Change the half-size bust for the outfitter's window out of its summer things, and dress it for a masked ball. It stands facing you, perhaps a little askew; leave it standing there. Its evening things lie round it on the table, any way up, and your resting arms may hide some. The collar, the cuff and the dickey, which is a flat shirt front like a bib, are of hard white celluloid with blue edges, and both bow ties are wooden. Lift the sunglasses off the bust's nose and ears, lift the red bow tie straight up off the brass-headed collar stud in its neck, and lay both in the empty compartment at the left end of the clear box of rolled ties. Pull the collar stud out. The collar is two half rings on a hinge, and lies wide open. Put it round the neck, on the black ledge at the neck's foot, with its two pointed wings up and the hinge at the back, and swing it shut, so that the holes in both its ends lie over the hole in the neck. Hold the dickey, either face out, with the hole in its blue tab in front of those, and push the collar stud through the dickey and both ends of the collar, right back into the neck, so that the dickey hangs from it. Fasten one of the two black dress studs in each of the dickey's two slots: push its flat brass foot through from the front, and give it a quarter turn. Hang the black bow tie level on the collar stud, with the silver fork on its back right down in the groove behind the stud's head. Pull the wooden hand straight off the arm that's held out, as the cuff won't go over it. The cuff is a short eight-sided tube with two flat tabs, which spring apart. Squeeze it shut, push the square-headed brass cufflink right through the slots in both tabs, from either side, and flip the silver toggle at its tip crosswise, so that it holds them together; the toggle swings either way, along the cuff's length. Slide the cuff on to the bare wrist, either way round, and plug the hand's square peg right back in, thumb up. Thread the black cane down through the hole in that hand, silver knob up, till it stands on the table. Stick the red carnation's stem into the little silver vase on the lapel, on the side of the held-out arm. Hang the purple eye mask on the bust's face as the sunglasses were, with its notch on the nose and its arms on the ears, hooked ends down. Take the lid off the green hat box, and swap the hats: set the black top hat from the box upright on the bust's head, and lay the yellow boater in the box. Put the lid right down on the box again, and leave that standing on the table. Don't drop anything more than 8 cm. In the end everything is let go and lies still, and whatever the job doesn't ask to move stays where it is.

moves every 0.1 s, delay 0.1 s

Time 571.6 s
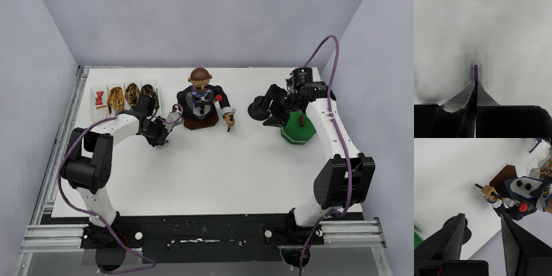C560 R552692381456579542423443527053 L464736380547585525552497415003

L498505502503497501497
L498506501502498501497
L498506500
L498506499
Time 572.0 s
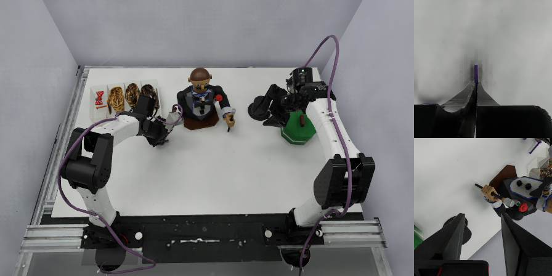C560 R552692381456579542423443527053 L464736380547584527553499415003

L498505498
L498505498
L498505498
L497505498
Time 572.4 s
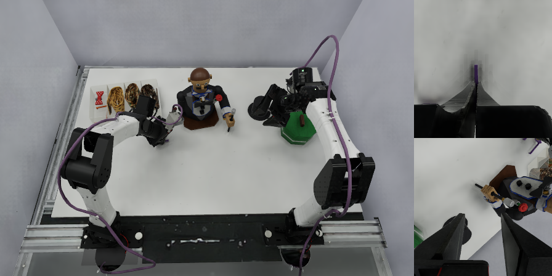C560 R552692381456579542423443527053 L464737381547584528553499415003

L498505498
L497504497
L497504496
L497504496
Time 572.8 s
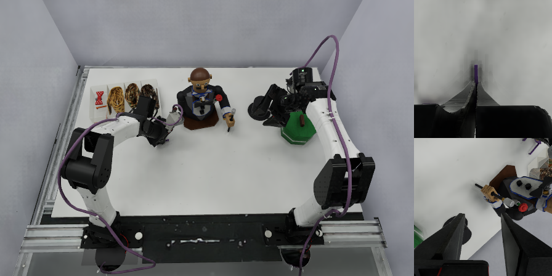C560 R552692381456579542423443527053 L464737381547583529553500415003

L497504496
L497503495
L497503495
L498503495
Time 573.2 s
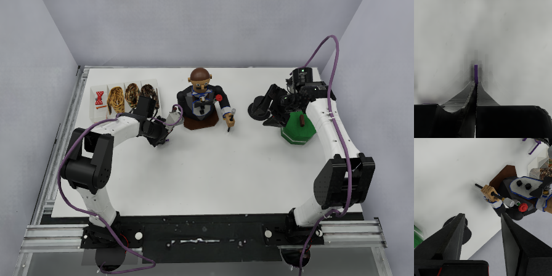C560 R552692381456579542423443527053 L465737381547583530554500416003

L499504498
L500504500
L500503500498500501514
L500503500
L500503500
